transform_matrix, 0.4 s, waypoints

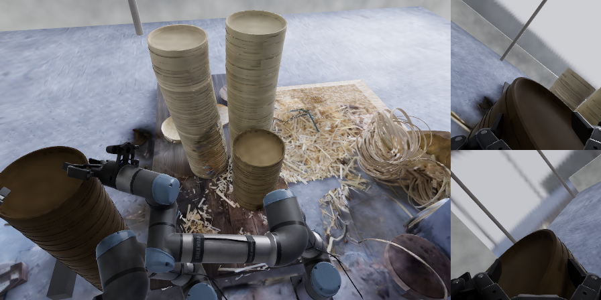R 303 558 732, 48 88 -4, 65 -39 -65, 88. L 217 732 733, 97 -21 -14, -7 -77 64, 88. Camera -244 202 1320, 67 -11 -74, -16 -99 0
right matrix: 0.584 0.653 0.482 0.303 -0.285 -0.391 0.875 0.558 0.760 -0.649 -0.043 0.732; gripper: 0.088
left matrix: 0.242 -0.066 0.968 0.217 0.610 -0.765 -0.205 0.732 0.754 0.640 -0.145 0.733; gripper: 0.088

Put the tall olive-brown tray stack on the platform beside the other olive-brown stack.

right matrix: 0.591 0.663 0.459 0.295 -0.270 -0.374 0.887 0.561 0.760 -0.649 -0.043 0.742; gripper: 0.087
left matrix: 0.250 -0.065 0.966 0.214 0.607 -0.767 -0.209 0.726 0.755 0.638 -0.152 0.744
